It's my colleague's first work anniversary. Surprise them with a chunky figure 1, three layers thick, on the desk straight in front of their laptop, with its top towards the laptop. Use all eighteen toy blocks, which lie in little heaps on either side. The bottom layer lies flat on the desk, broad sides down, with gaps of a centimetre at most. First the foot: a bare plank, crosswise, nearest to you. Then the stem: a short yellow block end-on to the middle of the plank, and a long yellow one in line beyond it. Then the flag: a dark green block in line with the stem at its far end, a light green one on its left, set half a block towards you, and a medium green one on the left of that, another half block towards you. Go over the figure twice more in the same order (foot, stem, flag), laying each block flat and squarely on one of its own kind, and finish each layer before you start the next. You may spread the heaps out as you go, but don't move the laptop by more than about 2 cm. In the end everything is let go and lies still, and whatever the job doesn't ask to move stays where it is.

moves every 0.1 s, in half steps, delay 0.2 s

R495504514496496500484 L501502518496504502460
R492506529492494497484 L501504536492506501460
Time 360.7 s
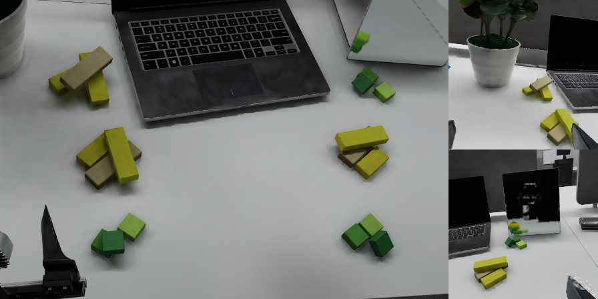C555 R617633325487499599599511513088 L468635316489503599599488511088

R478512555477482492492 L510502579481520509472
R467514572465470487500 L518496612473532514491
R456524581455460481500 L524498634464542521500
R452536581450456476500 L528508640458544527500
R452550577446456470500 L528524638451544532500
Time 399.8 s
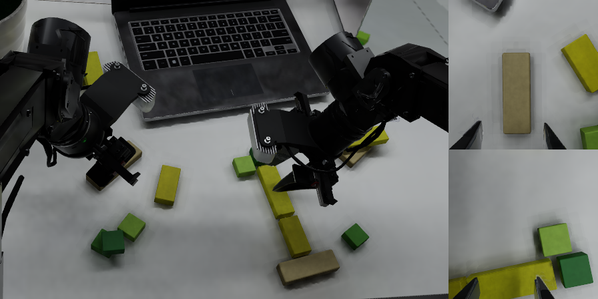C555 R554664349459591499503503600041 L490663353528591531576499435046

R598482455504590502500
R595490459504586502500
R593496459502582504500
R566504475502562504500
R541510489504542502500
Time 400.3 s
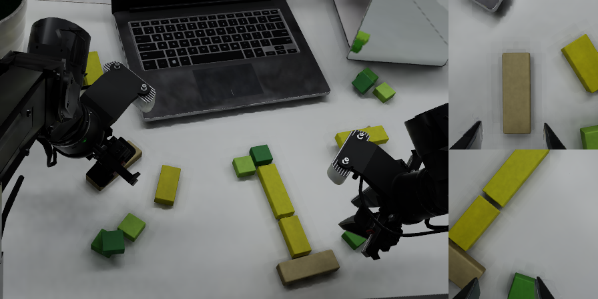C555 R578662335468591525564501577041 L490663353528591531576499435046

R518506501504522502500
R506498506504510500500
R499494510504504500500
R501494508
R499494508
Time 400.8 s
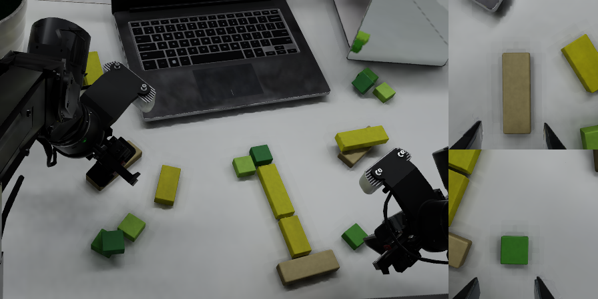C555 R583663332473591530576501565041 L490663353528591531576499435046

R499494508
R499494508
R500496506
hold
hold
hold
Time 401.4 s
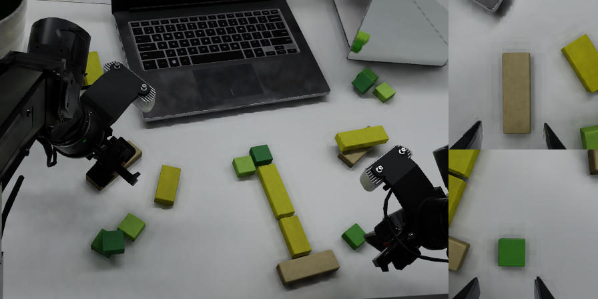C555 R583663333473591532577500564041 L490663353528591531576499435046

R496510506
R491520511
R485542517
R481556519
R485550513
R491536507
R496526504
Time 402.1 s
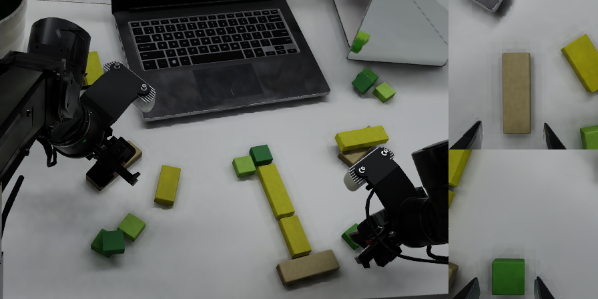C555 R580671337473591532577500564041 L490663353528591531576499435046

R498524500
R500514498
R500506496
R500504496498500500474
R500506496498500500474
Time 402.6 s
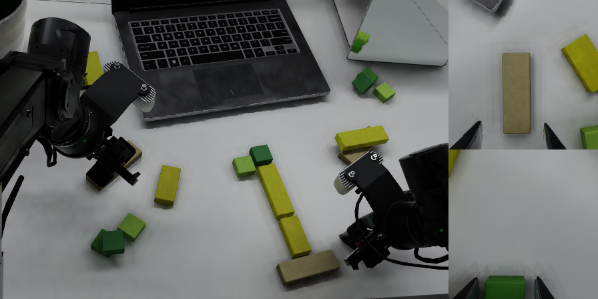C555 R580675338473590533577500564041 L490663353528591531576499435046

R500506496498500500486
R500506496498500500491
R500504496498500500491
R500504496500500500491
R502486496
R502468496
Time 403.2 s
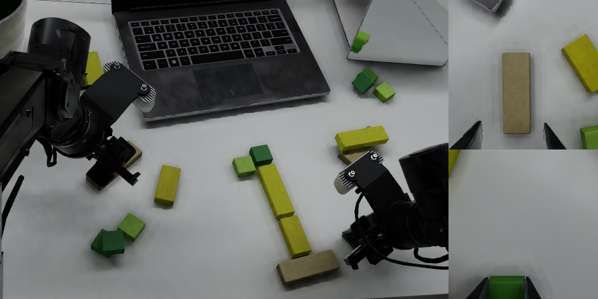C555 R579675338472590533577500564026 L490663353528591531576499435046

R486458501498488500490
R465454513500476500490
R432464521500450500490
R408476525500432498490
R392484528502420498490
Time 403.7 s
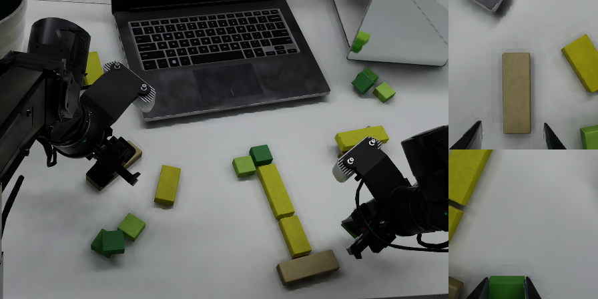C555 R573667341469591529568500574026 L490663353528591531576499435046

R389486530502416498490
R389490530500414500490
R392494526500412500490
R400502521500416500490
R409506515498422498490
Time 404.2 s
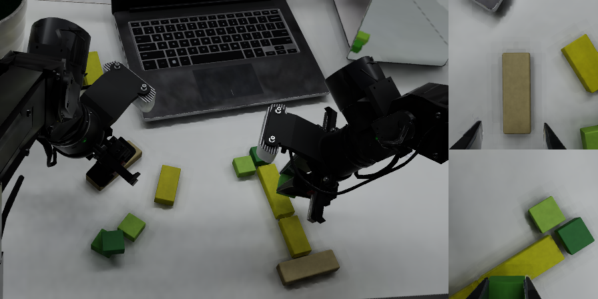C555 R546665352458590505510499599026 L490663353528591531576499435046

R439510505498444498490
R466514493496462498490
R488504493496480500490
R498496494498492502490
R500492494
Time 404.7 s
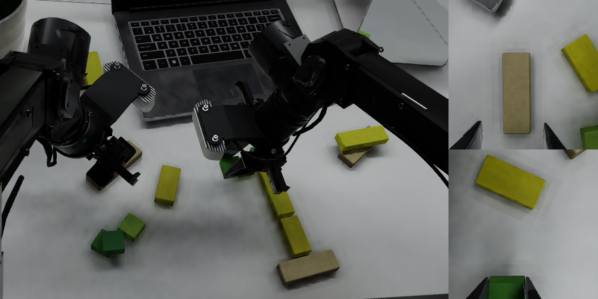C555 R532669356461591488471500596026 L490663353528591531576499435046

R498490496
R496486498
R498486496
R498488498
R498492498
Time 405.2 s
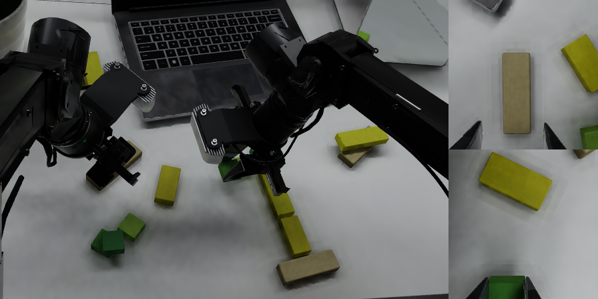C555 R532669355460591487470500595026 L490663353528591531576499435046

R500496498
hold
hold
hold
hold
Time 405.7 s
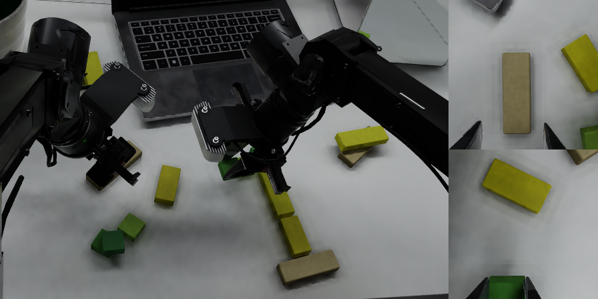C555 R532668355460591487470500595026 L490663353528591531576499435046

hold
R498514500
R494528500
R494530502
R494528502
R498522502
R502516504
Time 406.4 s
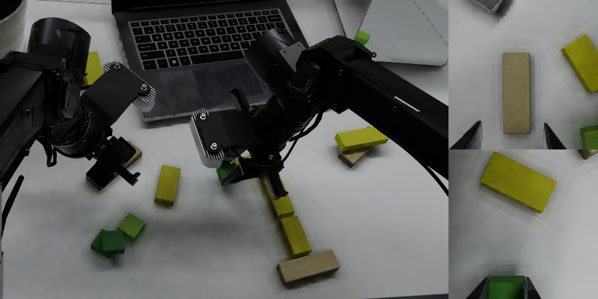C555 R532672354460591487469500595026 L490663353528591531576499435046

R502510504
R500506504
R500504504
R500504504
R500504502500500500517 L506510506
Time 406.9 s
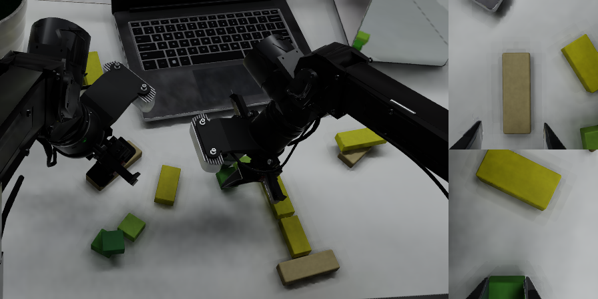C555 R532674355460591487470500595026 L490663353528591531576499435046

R500504502500500500517 L509520511
R498504502500500500511 L515542519
R498504502 L518558521
R500486500 L513552515
R500468500 L507540509
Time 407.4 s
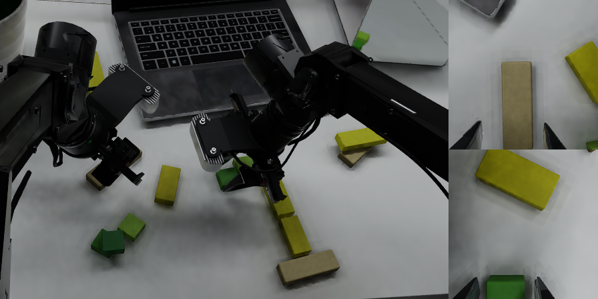C555 R532674355459591487469500595042 L493669356529590531575499434046

R510456501500508500500 L502528506
R518456499498516498500 L502524502
R538462505498542498500 L500516498
R555468512498564496500 L500510498
R564474527502582496500 L498508498500498502471
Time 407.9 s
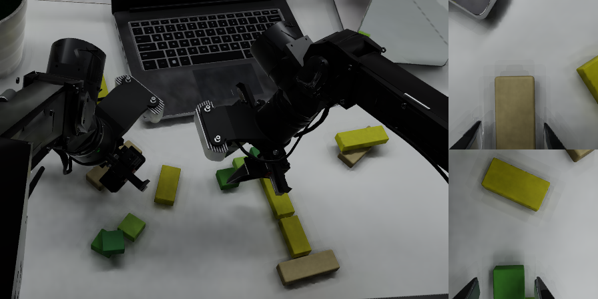C555 R536666354459591492484502599042 L494674358529590532575499434046

R564478529502588496500 L498508498498498502471
R566480529500590496500 L498506496498498502484
R566480527500590498500 L498506496498500502490
R570482525500590498500 L498506496498500502490
R572482525500590498500 L498506496498500502490
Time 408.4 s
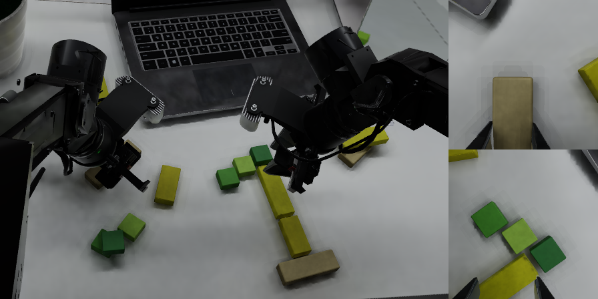C555 R550662358465592515543501590042 L494675358529590532575500434028

R572484525498592498500 L498488496
R574486524498592498500 L498468496
R577486520496592498500 L519458485498504500490
R579488518496592498500 L542450481502508498490
R579488516496590498500 L583456464502518498490
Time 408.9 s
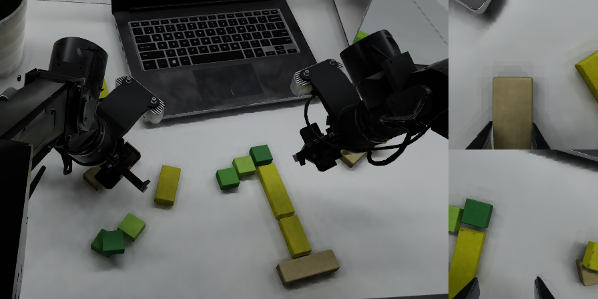C555 R568659362487594531593502535042 L496671355528591530575499433028

R579486518496590498500 L608464450502524498490
R579486516496592498500 L627472439502528498490
R579492514496592498500 L625478437502526498490
R581498510494590498500 L625480437502524498490
R581496510496590498500 L625482439500524498490
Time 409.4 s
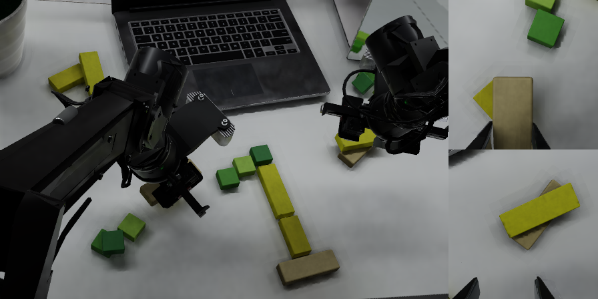C555 R583656366506595529596502474042 L520665344533591525560500420028

R581496510496590498500 L627484441500526498490
R580498508496590498500 L627486443502526498490
R578502508496586498500 L619496443500524498490
R574504506496582498500 L614498446500522498490
R556506502496560498500 L581504466500516498490
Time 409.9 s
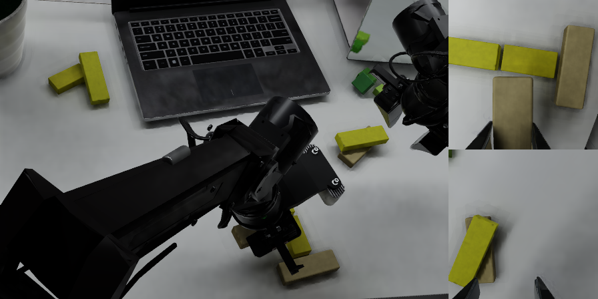C555 R601656370521597514552501415042 L554663327538591516538500408028

R538510499498542496500 L550508480502510498490
R520506498498522496500 L520504496
R510502499500508496500 L510496505
R508498499 L508492507
R506500498 L506494506
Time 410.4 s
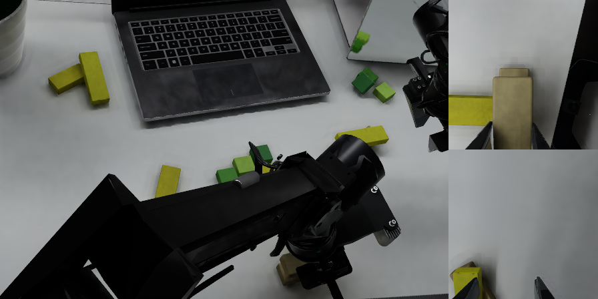C555 R607657370523597507531500405042 L562665322538591513532500405028

R506498498 L506492504
R506498498 L506492504
R506498498 L504494504
R506496498 L504496502
R504496500 L502496502
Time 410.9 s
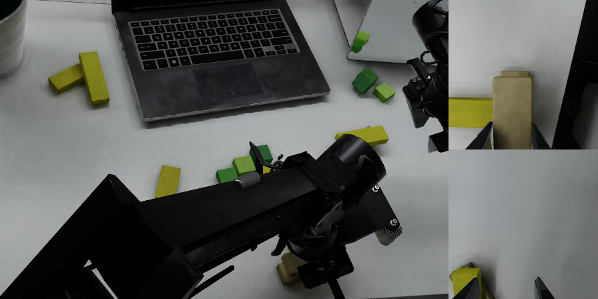C555 R607658370524597507530499405042 L562665323539591514532501405028

hold
hold
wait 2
L502514498
L506528500
L504532498
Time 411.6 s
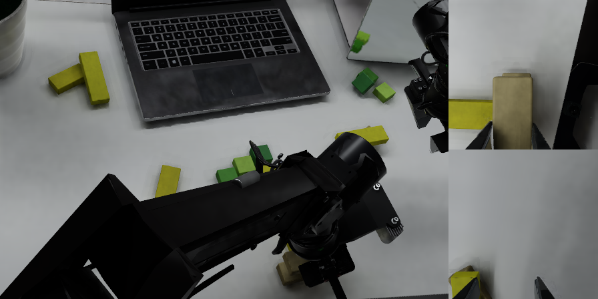C555 R608657370525597507530499405042 L563665323540590515533501405028

L500532496
L500522498
L500516498
L498512498
L498510496
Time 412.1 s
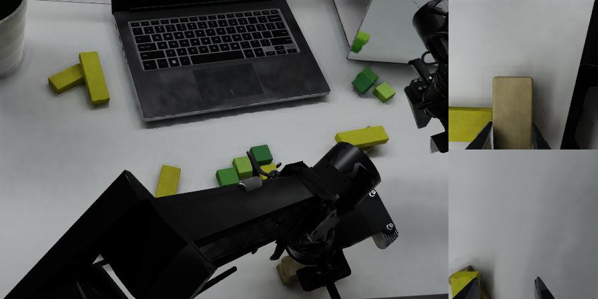C555 R608657370525597507530499405042 L563670323540590515533501405028

L498508496498502502515
L498508496498502502515
L498508498498500502510
L496506498
L498504498
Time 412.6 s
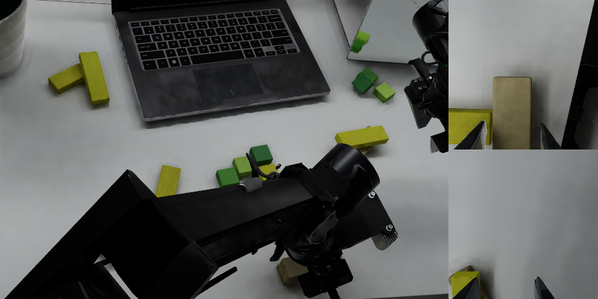C555 R608657370525597507530499405042 L563670323540590514532500405042

L498504498
hold
L498486500
L498468500
L490452503500496500500
L481442509500490498500
L442452526500464498500
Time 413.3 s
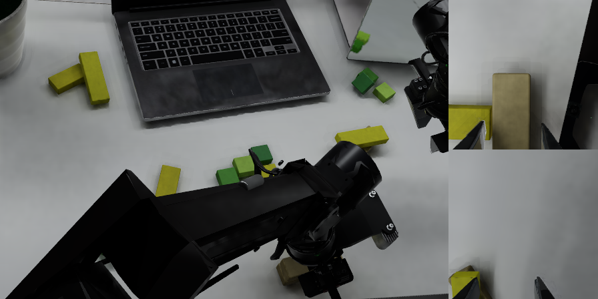C555 R608657370525597507530499405042 L562665323539591513533500406042

L409468541500442500500
L382482555500424500500
L373490559500418500500
L373494561502416498500
L375496561502416498500
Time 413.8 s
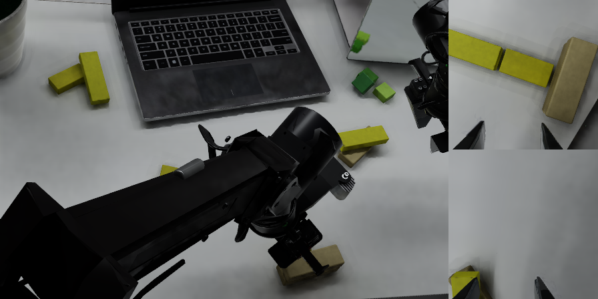C555 R608657370525597507530499405042 L538660333528591530575499433042

L381502557502420498500
L388508554502426498500
L421512538504446498500
L452514524504466500500
L481508511502484500500
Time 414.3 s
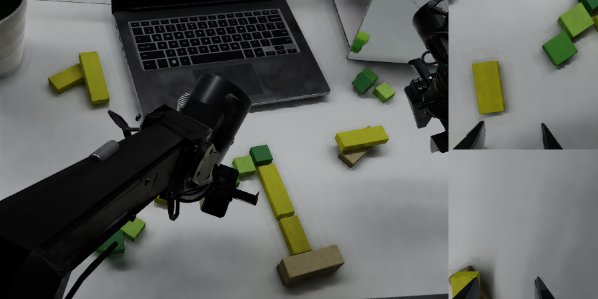C555 R608657370525597507530499405042 L514662344509591540598499480042

L491502507502492500500
L496500504
L496500504
L496500504
L496500502
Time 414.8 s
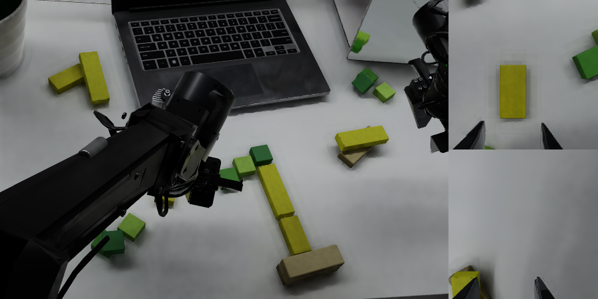C555 R608657370525597507530499405042 L513663345507591541599499486042

hold
hold
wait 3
L501510508
L503520514
L504540522
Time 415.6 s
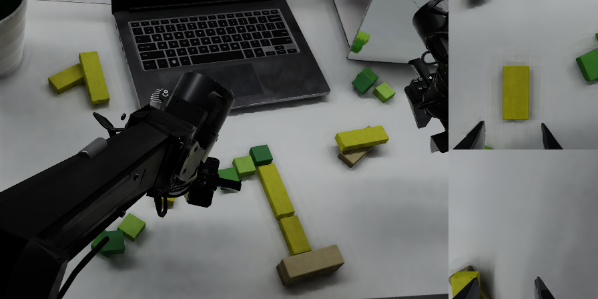C555 R608657370525597507530499405042 L512663346506591542599499486042

L506554529
L506548523
L505536512
L506522506
L504518504
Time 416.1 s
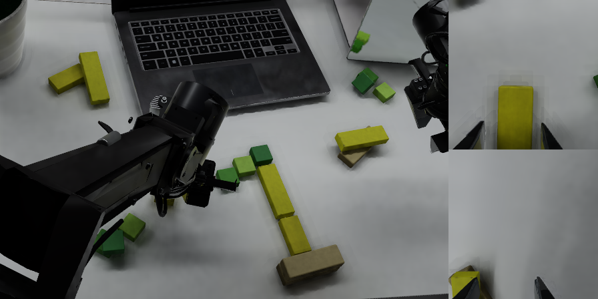C555 R608657370525597507530499405042 L513673350506591541599500488042

L504512502
L502506500
L502502498500504500473
L502502498500504500473
L504502498498502500485
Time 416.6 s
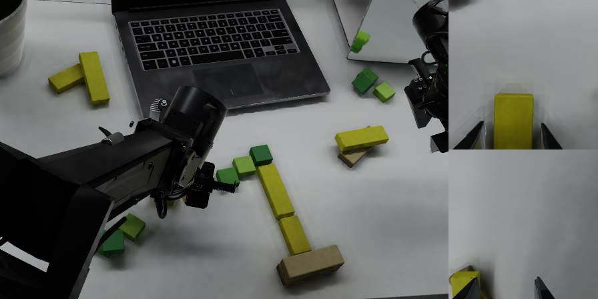C555 R608657370525597507530499405042 L513675351506591542599500487030

L504502498498502500490
L502502498498502500490
L502500498500502500490
L502482498
L502464498
L521452492500494500490
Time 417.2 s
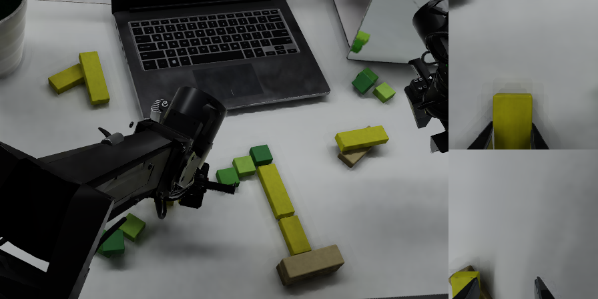C555 R608657370525597507530499405042 L513674350506591541599500486026

L539448487500488498490
L576458470500476500490
L601464459500464500490
L622476451498456500490
L618486449498452500490
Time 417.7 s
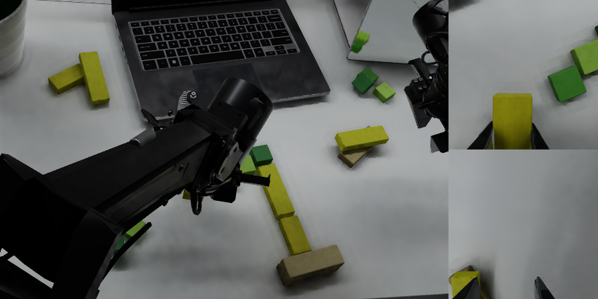C555 R608657370525597507530499405042 L532664345502591542600499499026

L608494452498452502490
L602498455500454502490
L564510471500464504490
L531516482502476504490
L502508496502486504490
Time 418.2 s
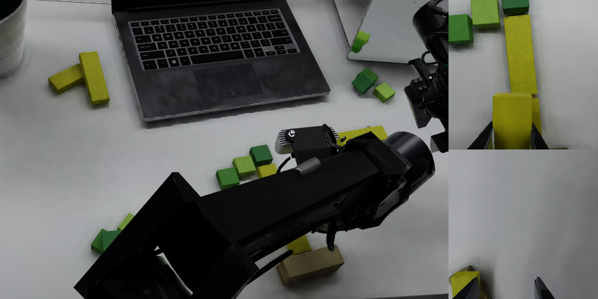C555 R608657370525597507530499405042 L559664335490592539597499526026

L492498505504492502490
L492494503
L494496504
L494496504
L494494504
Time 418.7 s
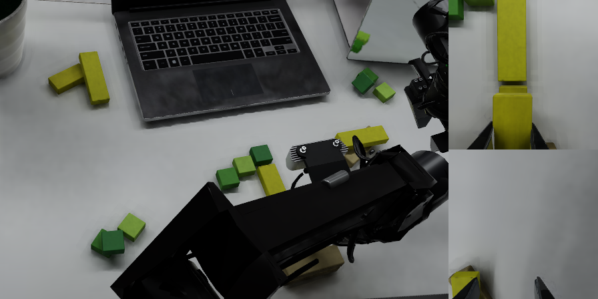C555 R608657370525597507530499405042 L559665334488592538595500530026

L496494504
L498494502
L498496502
hold
hold
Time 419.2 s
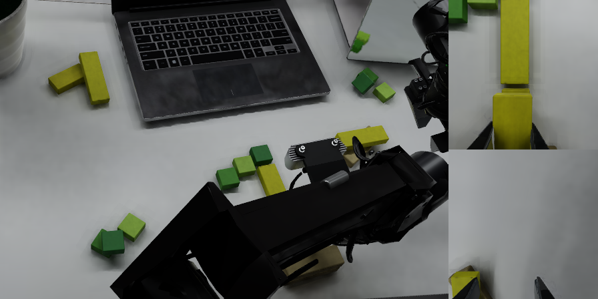C555 R608657370525597507530499405042 L558665335487591540595500531026

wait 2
L498510502
L498522502
L500528502
L504530502
L504526502
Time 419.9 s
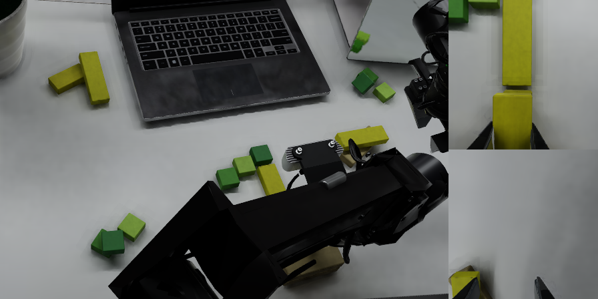C555 R608657370525597507530499405042 L557667335487591540595500531026

L502522502
L502520498
L502518494
L502514494
L502512496
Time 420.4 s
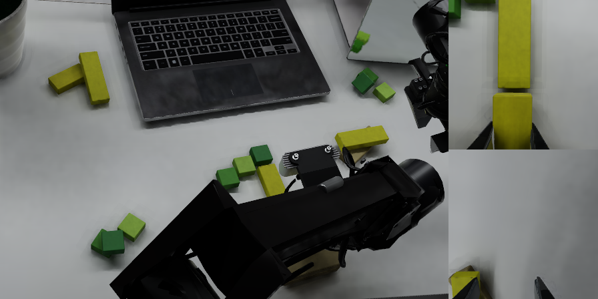C555 R608657370525597507530499405042 L558670335488591540595499531026

L502510498498500502516
L502510498498500502516
L502510498498500502510
L500508498
L500506498
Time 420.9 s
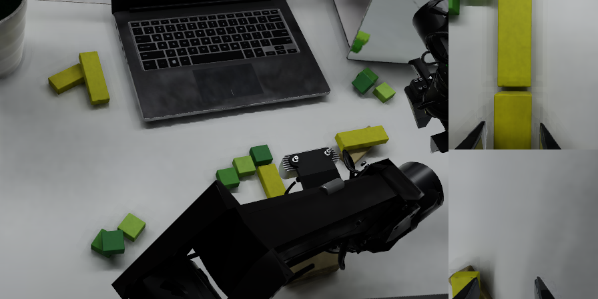C555 R608657370525597507530499405042 L558671335487591540595500531041

hold
L500486498
L500470498
L494456504
L485448509
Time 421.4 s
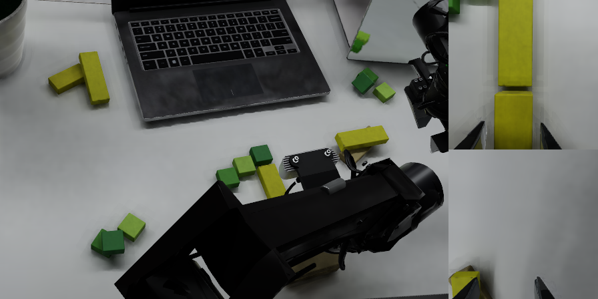C555 R608657370525597507530499405042 L558670335486591539595501531040

L453452533502500502500
L426464553
L402476571502498504500
L398480579502498504500
L400482579502502504500
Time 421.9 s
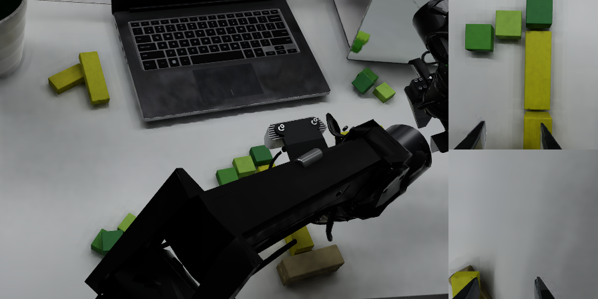C555 R608657370525597507530499405042 L545661344483590539594503534040

L402484579502502504500
L400486579
L400486579502502502500
L400484581502502502500
L402486583502504504500
